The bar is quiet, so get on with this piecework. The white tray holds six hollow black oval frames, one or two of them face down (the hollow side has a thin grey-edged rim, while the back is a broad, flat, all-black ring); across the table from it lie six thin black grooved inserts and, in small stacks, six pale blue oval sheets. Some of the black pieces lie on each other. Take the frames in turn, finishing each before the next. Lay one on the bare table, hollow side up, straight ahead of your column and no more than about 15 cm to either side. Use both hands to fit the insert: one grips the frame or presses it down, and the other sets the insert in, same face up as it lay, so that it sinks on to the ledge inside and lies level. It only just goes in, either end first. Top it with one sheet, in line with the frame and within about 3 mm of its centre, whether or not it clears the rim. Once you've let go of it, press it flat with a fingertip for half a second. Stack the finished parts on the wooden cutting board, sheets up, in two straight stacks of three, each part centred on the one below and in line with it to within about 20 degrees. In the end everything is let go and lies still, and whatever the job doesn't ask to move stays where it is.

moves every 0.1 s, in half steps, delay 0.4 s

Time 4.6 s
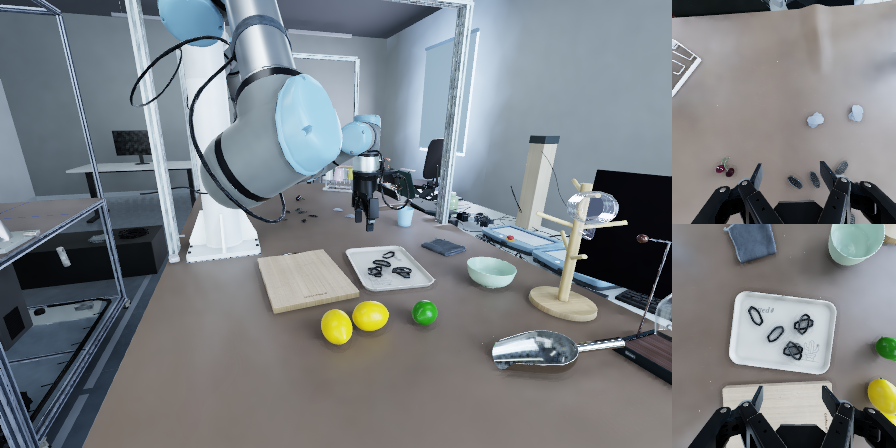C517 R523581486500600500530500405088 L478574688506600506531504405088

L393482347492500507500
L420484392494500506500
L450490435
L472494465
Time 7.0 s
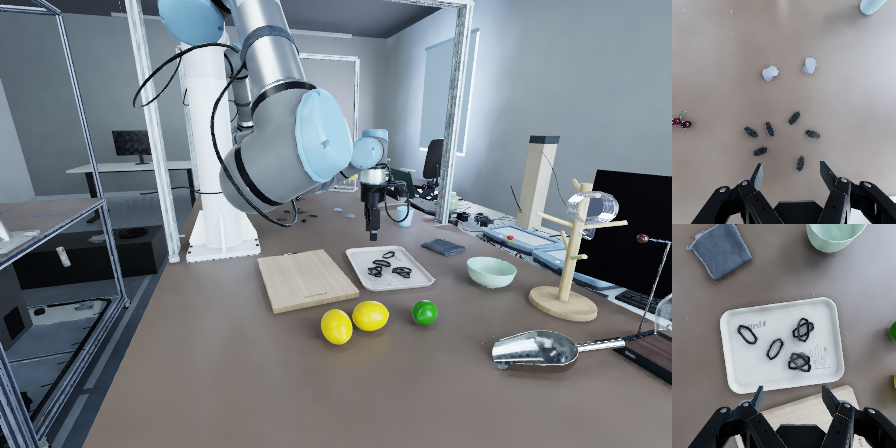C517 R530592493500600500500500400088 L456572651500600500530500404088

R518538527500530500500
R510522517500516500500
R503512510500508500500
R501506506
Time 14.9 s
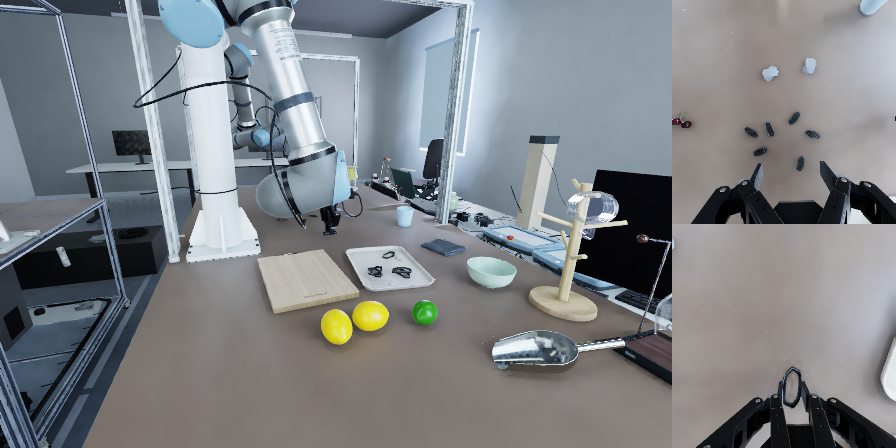C517 R495611565500600500549500413031 L456572651500600500530500404088

L504510500500506500500
L521540497500518500500
L543580493500536500500
L565624487500556500500
L580658485500574500500
L584680485500584500500
L581684487500586500500
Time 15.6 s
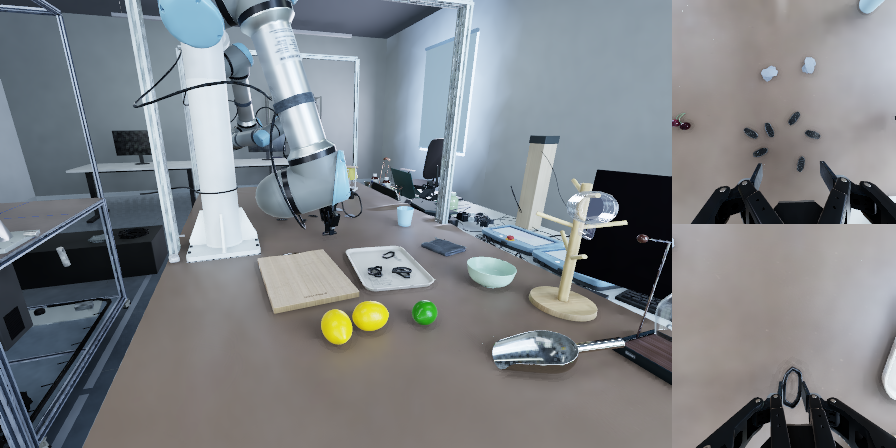C517 R495611565500600500549500413031 L457574651500600500526500403088

L568670490500578500500
L550634494500562500500
L533590497500542500500
L520554498500526500500
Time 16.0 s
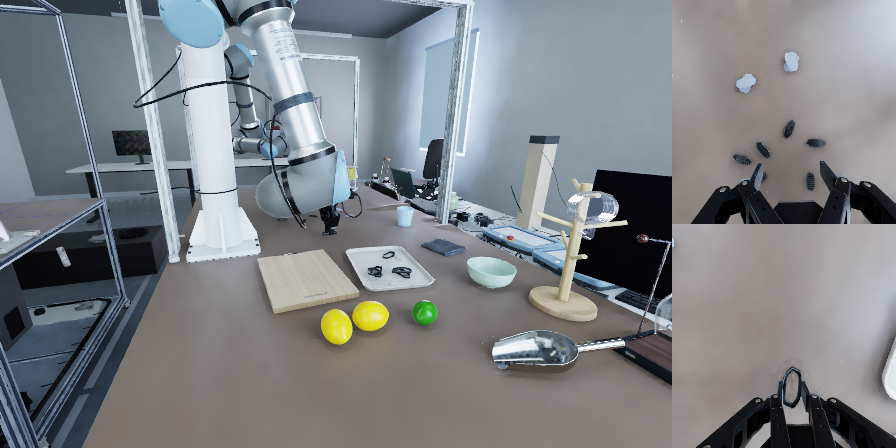C517 R495611565500600500549500413031 L465590649500600500500500400088

L511528498500514500500
L506514499500506500500
L502506499
hold
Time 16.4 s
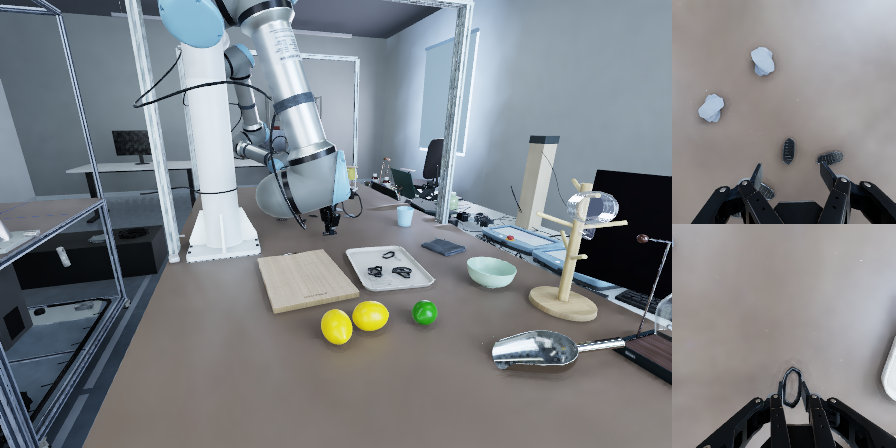C517 R495611564500600500549500413031 L472608648500600500472500404088

hold
hold
hold
R500512500 L502504499500500500460
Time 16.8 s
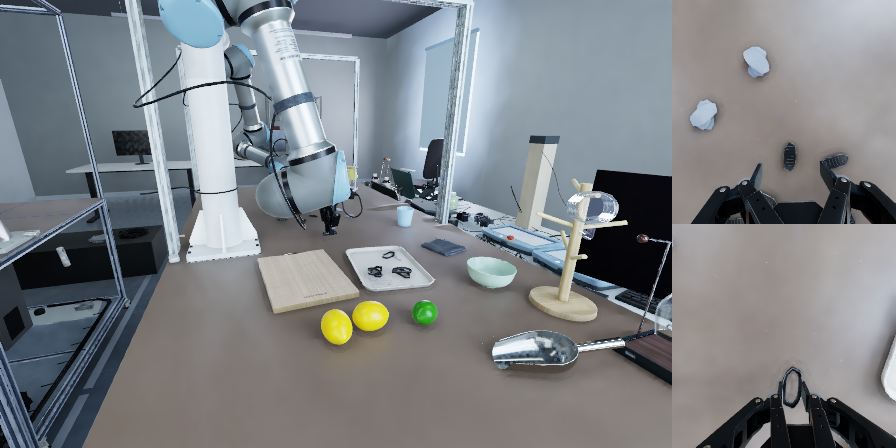C517 R495611564500600500549500413031 L472610648500600500469500405088

R500524500 L503510501500500500460
R500532500 L503512501500500500460
R499532498 L504518500
R497530499 L504520500500500500460
R497522499 L503528498500500500474
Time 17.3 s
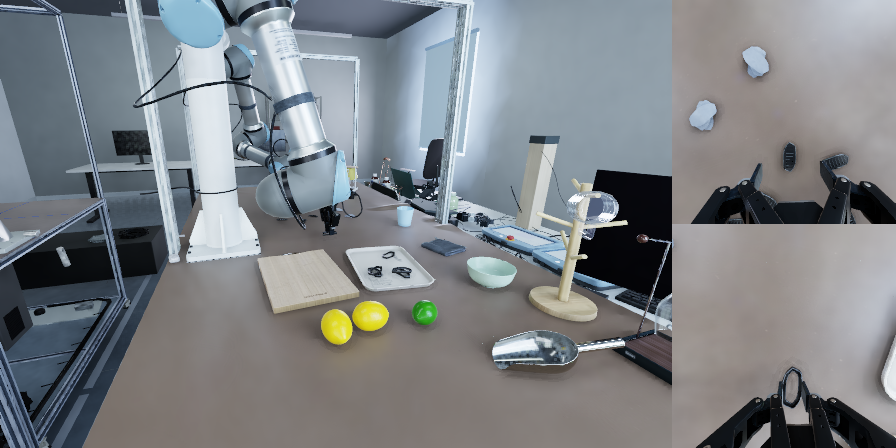C517 R495612565500600500549500413031 L473610648500600500469500405088

R497516499 L502536499500500500486
R497512499 L502532499500500500486
R497508499 L500528500
R500506500 L500522500
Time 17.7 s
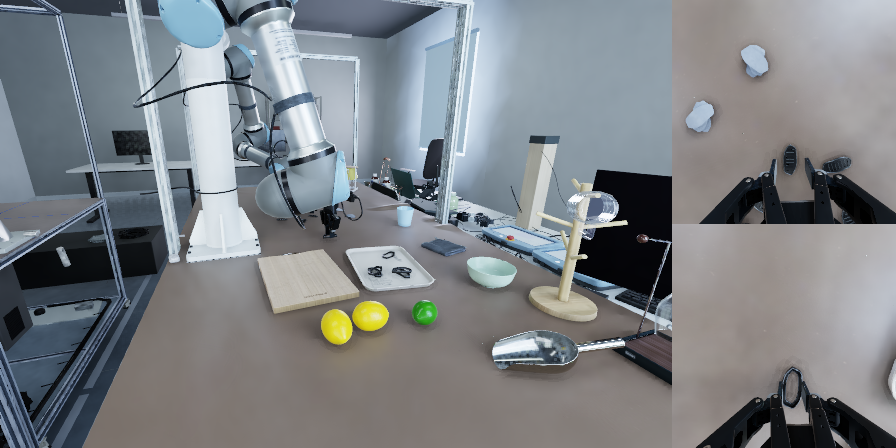C517 R495615564500600500549500413031 L473613648500600500469500405048

R500504500500498500514 L500516500
R500500500500498500511 L500512500
R500498500500498500511 L500508500
R500498500500500500511 L500504500
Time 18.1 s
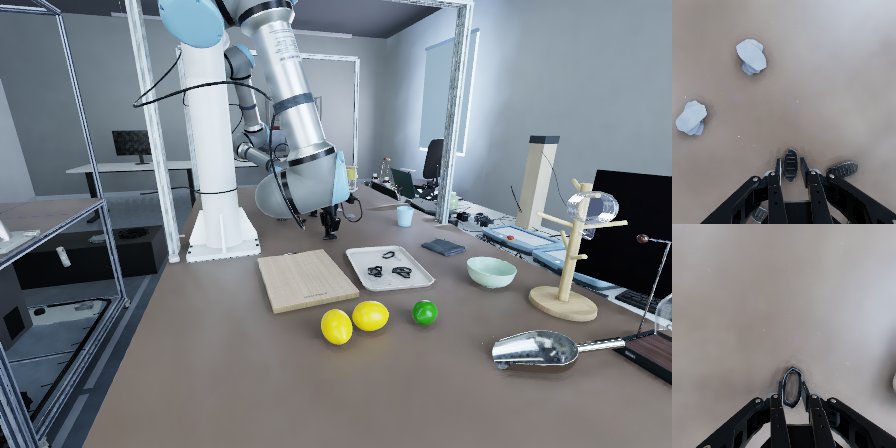C517 R495616564500600500549500413031 L473616648500600500468500405034

R500488500500500500507 L500502500500500500466
R500480500 L500500500500500500466
R498480501506500487500 L500500500500500500466
R498484501514502473500
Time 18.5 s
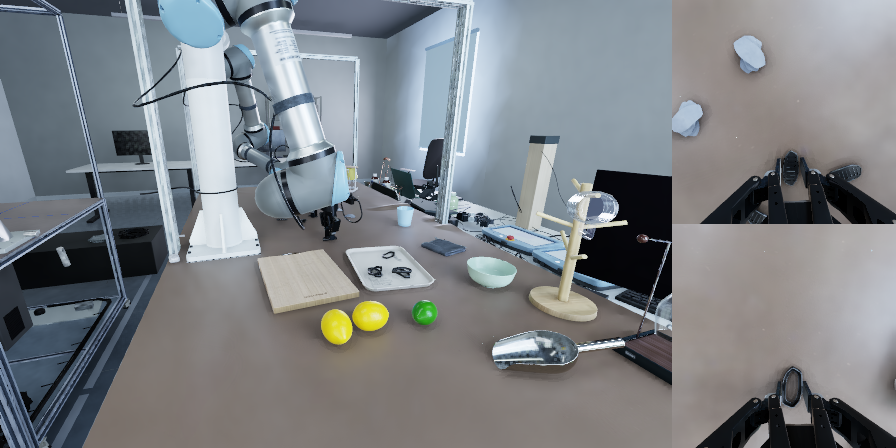C517 R495617564500600500549500413039 L473618648500600500468500405034

R497490499522502459500 L498500501500500500478
R495494499527502451500 L498500501500500500478
R495494499530502445500 L498500501500500500478
R495494499532504444500
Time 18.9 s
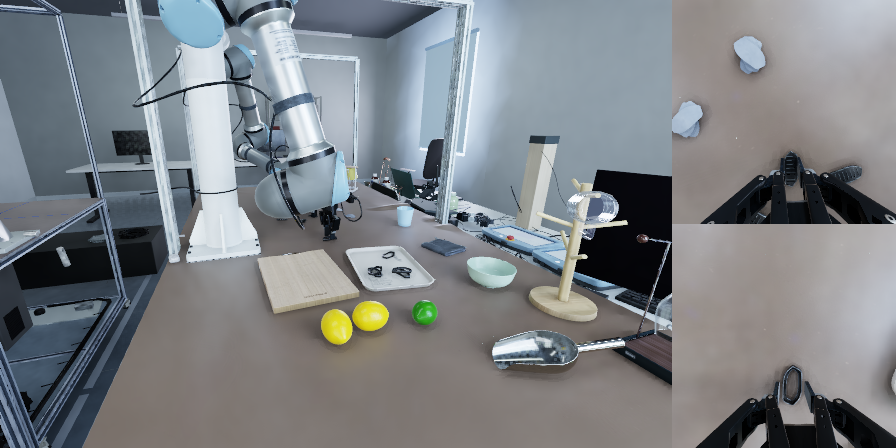C517 R495615564501600501549500413042 L473618648500600500468500405021

R493494500532504444500
R493494500532504444500
R492494498532504444500
R492494498532504444500
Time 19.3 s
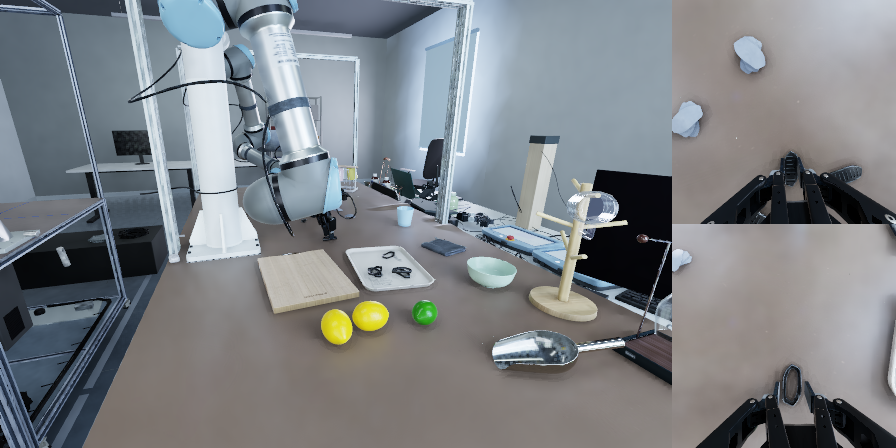C517 R494615564520597511549499413042 L473618648500600500468500405021

R492492498532504444500
R493494497532502444500
R495496496526502454500 L500494500
R495496496521502464500 L500490500
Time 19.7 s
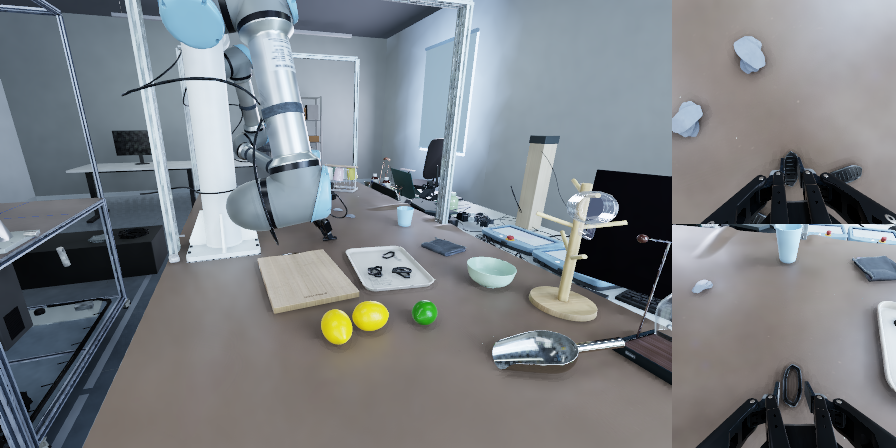C517 R494615564543588522548499412042 L473618648500600500468500405021

R495496496514502476500 L499486498
R498498497509502483500 L502482499
R498500497506502487500 L502480499
R499500498506500490500 L503480501
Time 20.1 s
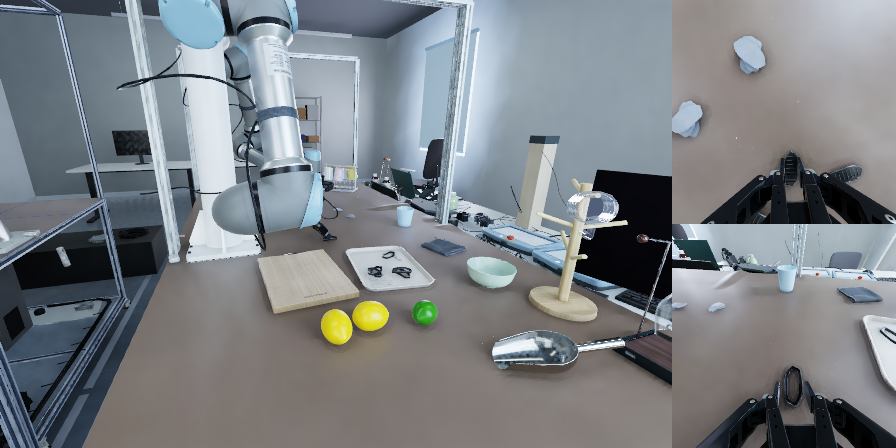C517 R493614564563571533547500412042 L473618648500600500468500405021

R499500498505500492500 L503480501
R499500498505500492500 L503482501
R499500498503500493500 L504484502
R501500497503500493500 L504486502
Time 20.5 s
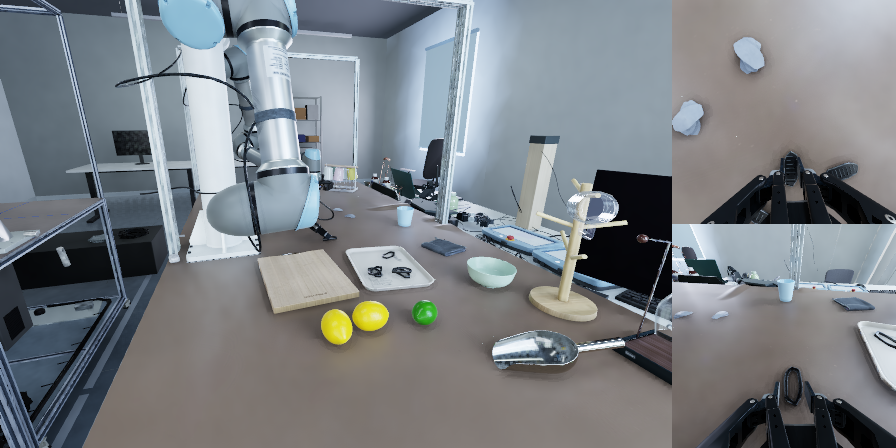C517 R492614564567565535546500411042 L473616648500600500468500405021

L505486501
L505488501
R500500500502500496500 L505488501
L503488501
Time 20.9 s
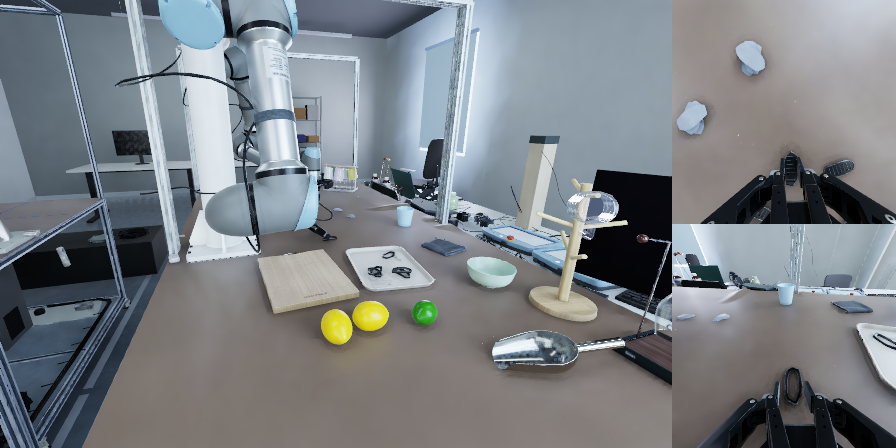C517 R492614564569562536546500411042 L473614647500600500468500405021

R500500500502500496500 L504488500
L504488500
L503488501
R498500501502502496500 L504488502
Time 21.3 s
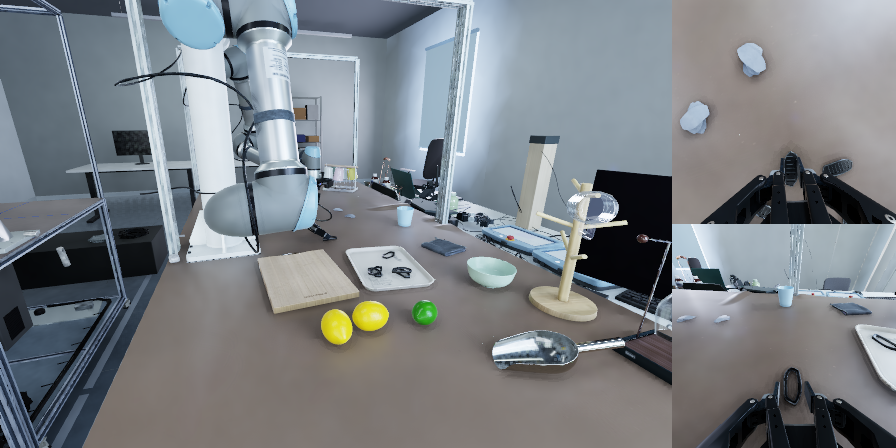C517 R492614563571560537546500411042 L473613647500600500468500405021

L504488502
L504488502
L504490502
L504492502
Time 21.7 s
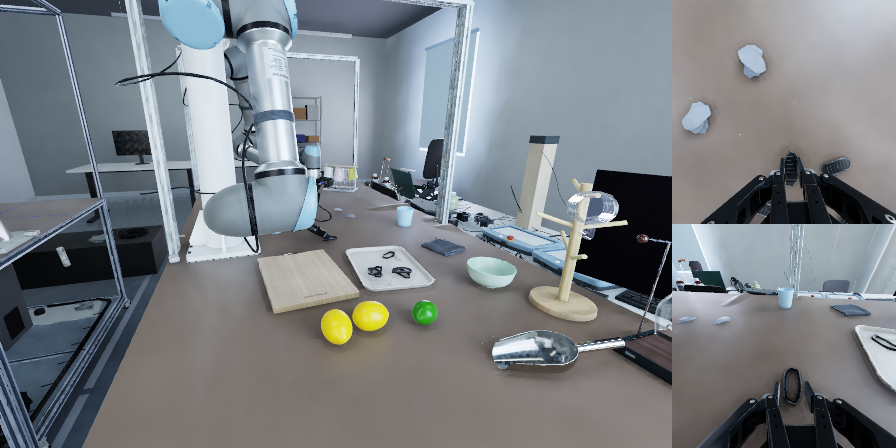C517 R492614563572559537546500411042 L473612647500600500468500405021

L504494502
L504494502
L503496501
L503496501
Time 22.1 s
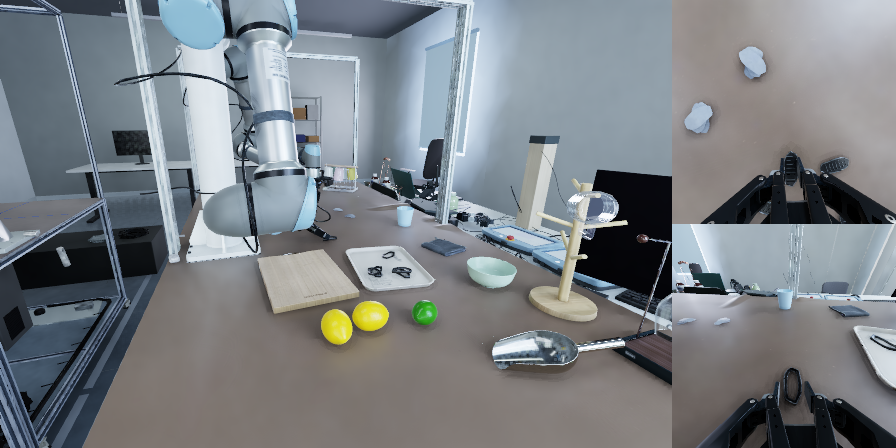C517 R492614564573558537545500411042 L473611647500600500468500405021

hold
hold
hold
hold
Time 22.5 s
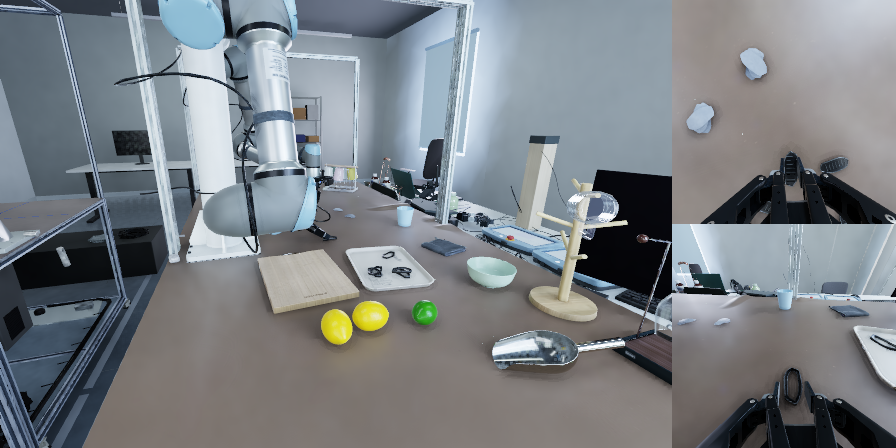C517 R492614564573558537545500411042 L473611647500600500468500405021

hold
R502500499502498499500
R502502499
R502504499
R502508496499496498500
R502510496
R500510496
R501508497500496500500
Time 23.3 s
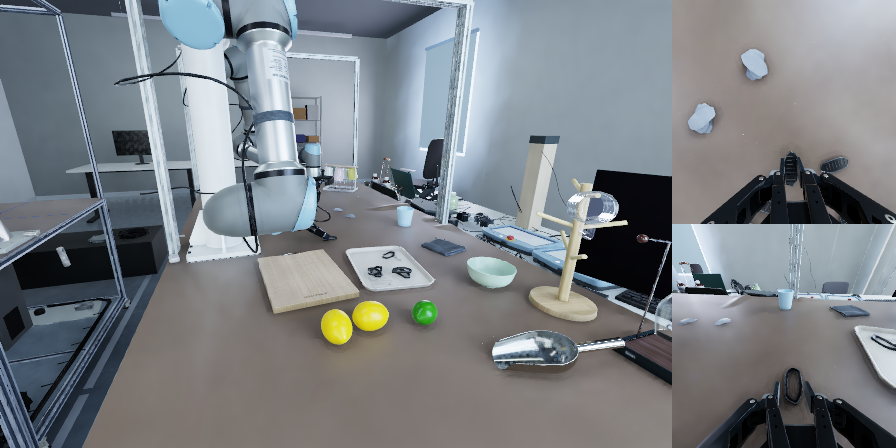C517 R492614564572558538546501411042 L474610647500600500468500405021

R501508497
R501508497
R501506497500500500460
R501506497500500500460
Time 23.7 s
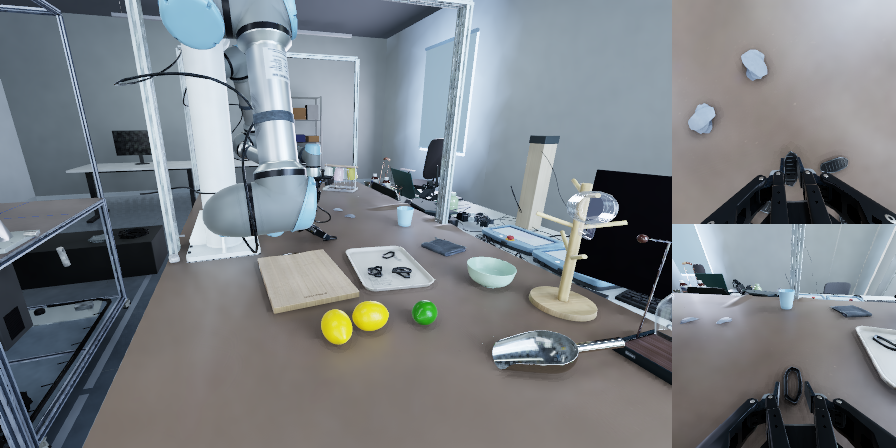C517 R492614563572557539547500412042 L474610647500600500468500405021

R502504499500500500460
hold
R501504497500500500472
R501504497499500498472
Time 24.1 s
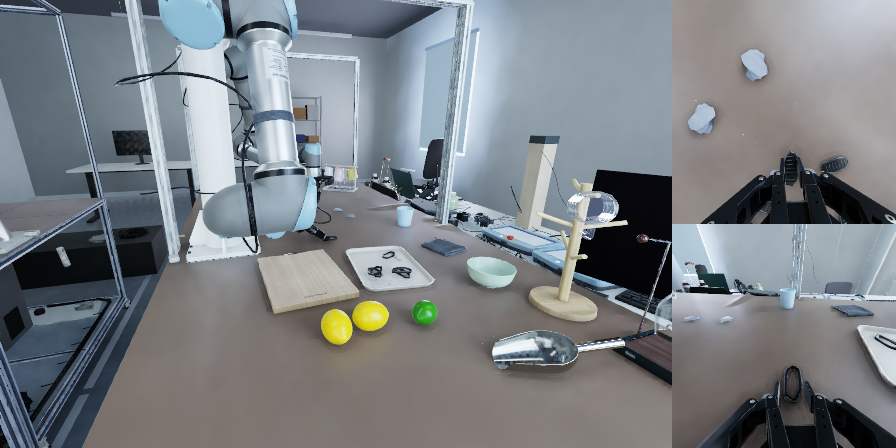C517 R492615563572557540548500412042 L474610647500600500468500405021

R501504497499500498472
R499504498
R499504498
R496504498
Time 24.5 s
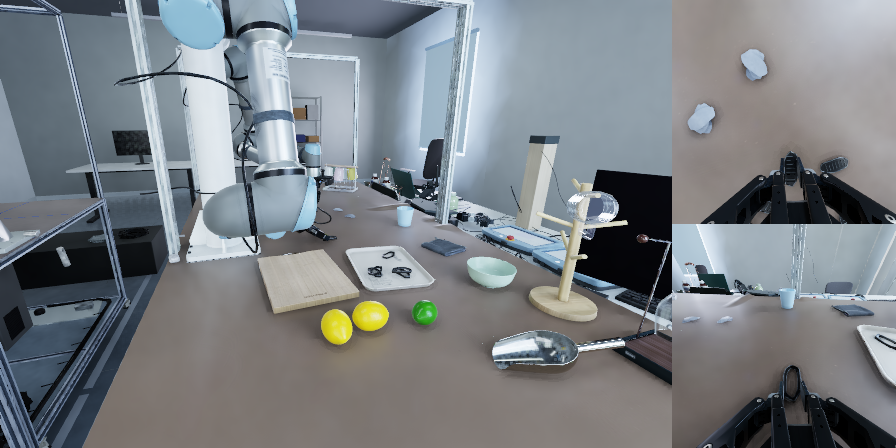C517 R492615563572557540548501412029 L474610647500600500468500405021

R496504498
R496504498
R496504498
R496504498
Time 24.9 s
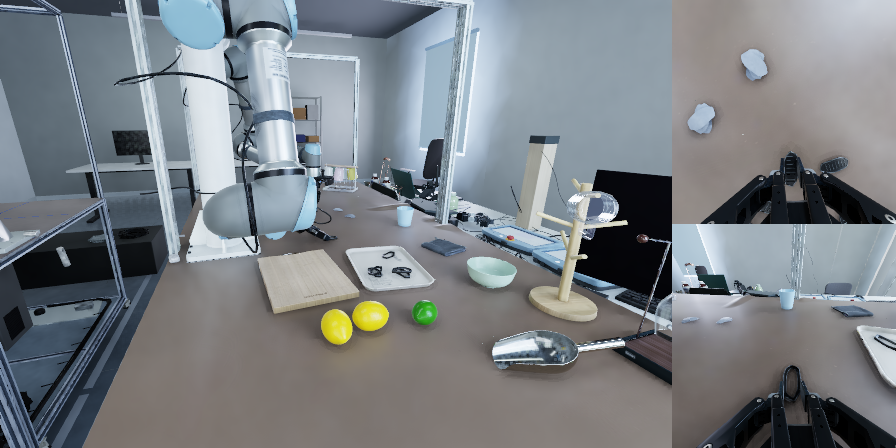C517 R492615563572557540548501412029 L474610647500600500468500405021

R496504498
R496504498
R496504498
R496504498
R496504498
R496504498 L503502493500498500490
R496504498 L514508476500490500490
R496504498 L528514449500480500490
R496504498 L546520412500468500490
R496504498 L561524375500456500490
R496504498 L573524341500444500490
R496504498 L581522310500436500490
R496504498 L585516287500428500490
R496504498 L582506270500426500490
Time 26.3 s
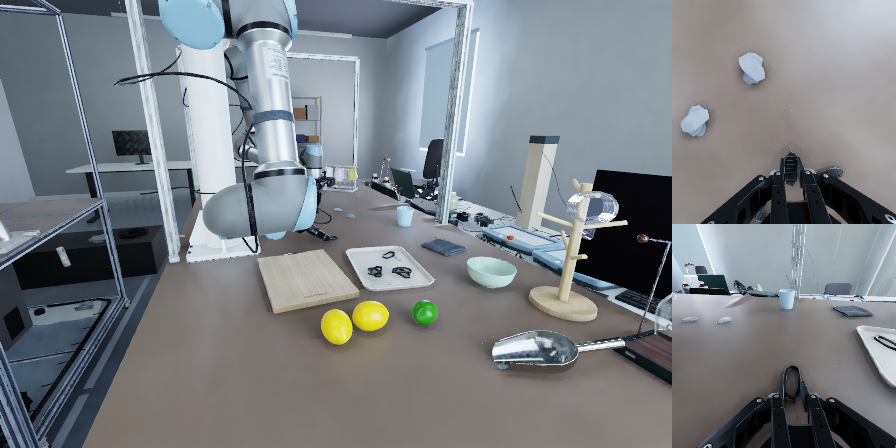C517 R492615563572557540548501412029 L476612642500600500475500403021

R496504498 L575496262500424500490
R496504498 L567484265500426500490
R496504498 L557476275500432500490
R496504498 L546470299500440500490
